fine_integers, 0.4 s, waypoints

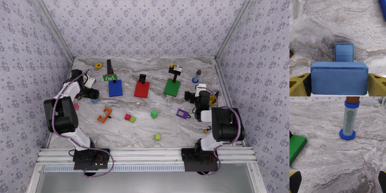R 379 -331 70, 89 -9 -45, -8 -100 4, 93. L 368 352 66, 33 -7 -94, -24 -97 -1, 63. Camera -169 -1 957, 50 0 -86, 0 -100 -1
37905,-33141,7023,26086,-815,16113,9300,36774,35176,6647,30453,-3764,5316,6296

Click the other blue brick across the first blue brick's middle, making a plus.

37922,-33141,7056,26075,-818,16129,9300,37284,34483,6768,30183,-3705,5513,5134
